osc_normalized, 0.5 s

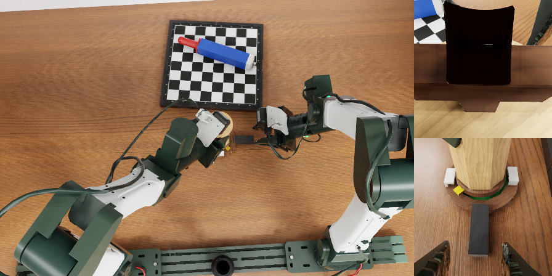R 302 -109 48, 3 81 -59, 100 -5 -1, 40. L 305 -4 84, 56 -61 -55, -73 -68 0, 53. Camera 8 26 895, 33 0 -94, -5 -100 -1

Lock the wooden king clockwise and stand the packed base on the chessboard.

[0.000, 0.000, 0.000, 0.000, 0.000, 0.000, 0.15, 0.007, 0.003, -0.006, 0.009, -0.012, -0.022, 0.74]
